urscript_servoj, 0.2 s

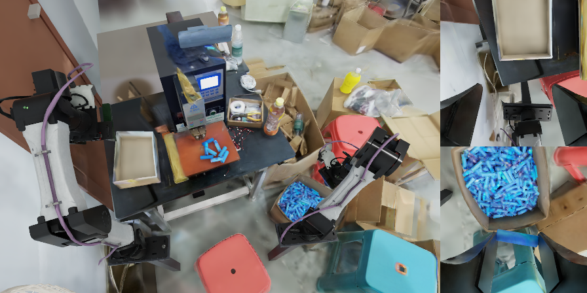R joints -49 124 49 -3 -21 -78, 240 -527 -123, 40 11 -91, 50 -86 12, 50. L joints 12 85 110 -86 4 10, 276 353 317, 50 3 -87, 2 -100 -2, 87. Camera -150 12 887, 53 -4 -85, -10 -100 -2
servoj([-0.8491, 2.1691, 0.8498, -0.0513, -0.3742, -1.3611]) # right
rq_move(108) # right
servoj([0.2094, 1.4803, 1.9269, -1.5034, 0.0755, 0.1743]) # left
rq_move(0) # left

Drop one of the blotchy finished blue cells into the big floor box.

servoj([-0.8532, 2.1791, 0.8645, -0.0834, -0.4022, -1.3710]) # right
rq_move(149) # right
